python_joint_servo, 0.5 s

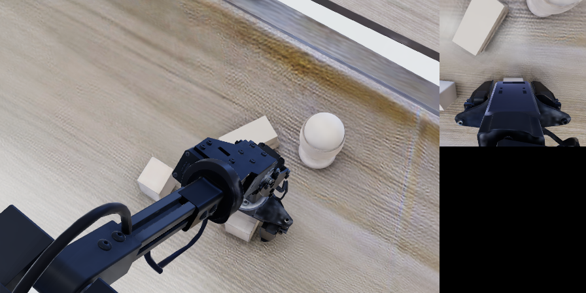R joints -7 13 31 3 45 -13, 281 -34 22, 1 0 -100, 6 -100 0, 51. Camera 82 -123 750, 33 20 -93, 52 -86 0
arm.servo_j([-0.129, 0.227, 0.549, 0.048, 0.786, -0.228])
arm.gripper.move(0.051)

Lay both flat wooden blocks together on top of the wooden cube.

arm.servo_j([-0.064, 0.211, 0.346, 0.041, 1.006, 0.130])
arm.gripper.move(0.056)
